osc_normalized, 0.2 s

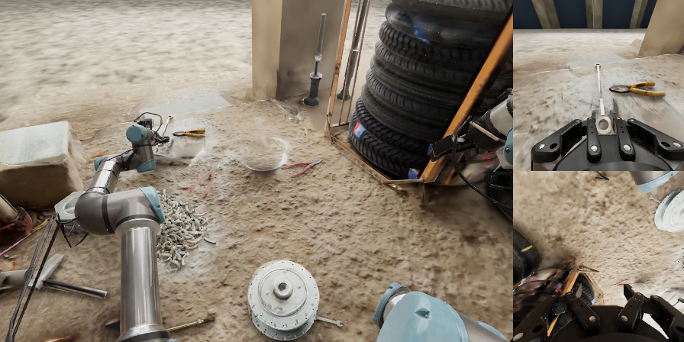R 378 -477 417, 48 0 -88, 0 100 0, 88. L 1078 447 47, 76 -5 -64, -6 -100 1, 32. Camera -142 69 855, 76 -7 -65, -9 -100 0

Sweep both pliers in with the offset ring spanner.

[0.000, 0.000, 0.000, 0.000, 0.000, 0.000, -1.00, -0.019, -0.030, -0.027, 0.000, 0.008, -0.127, 1.00]
